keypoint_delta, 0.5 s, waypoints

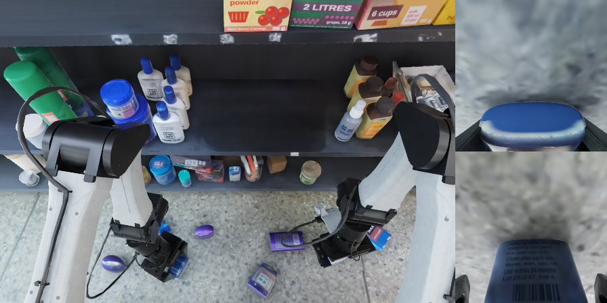R 288 762 157, 7 98 -18, 96 -1 28, 90. L -132 796 141, 33 93 -16, 48 -2 88, 58. Camera 554, 0 85 53, 100 0 0

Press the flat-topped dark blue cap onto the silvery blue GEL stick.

R500500500570499520429501478 L500500500480501464520499536
